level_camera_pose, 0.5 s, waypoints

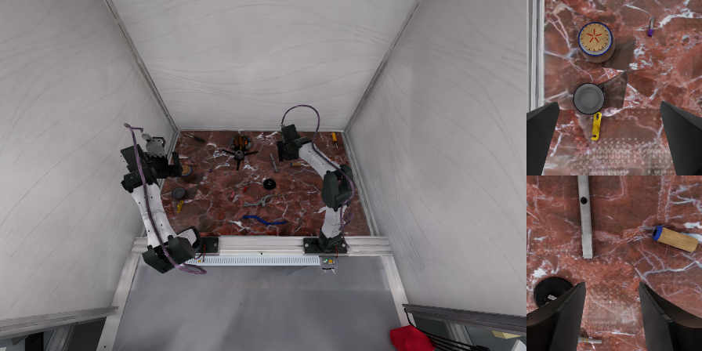R 133 833 607, -12 84 53, 98 1 21, 48. L -390 688 444, 0 62 78, 100 -1 0, 89. Camera 964, 1 86 51, 100 -1 0
R533708402488584553598501521048 L402672361500562578600499500089

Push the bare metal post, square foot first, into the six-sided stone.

R522720409489588547597499524048
